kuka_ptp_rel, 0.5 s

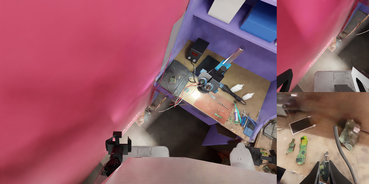R joints 15 -4 -41 62 -47 18 -42, 108 -707 36, -20 -82 -54, -96 28 -7, 14. L joints -49 9 -12 -113 9 22 -16, 214 162 161, 65 0 -76, 0 -100 0, 89. Torso joints -30. Base. Camera 162 60 992, 38 0 -92, 1 -100 0

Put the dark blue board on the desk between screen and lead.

R: PTP_REL {A1 -0.59, A2 -0.51, A3 -0.35, A4 -1.58, A5 -0.17, A6 0.50, A7 0.00}
R: GRIP(9.1)
